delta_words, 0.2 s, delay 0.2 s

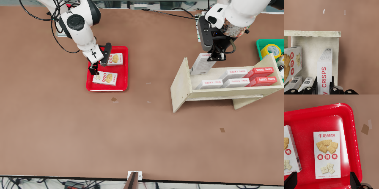R -242 887 466, 5 100 -4, -17 -3 -99, 89. L 287 623 378, -2 100 -3, -7 3 100, 22. Camera 1045, 0 95 32, 100 -1 0

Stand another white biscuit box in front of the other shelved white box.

R right 5 down 46 near 6 tipaway 2 ccw 2 tipleft 3 open 1 L down 8 near 62 cw 1 tipright 1 close 1
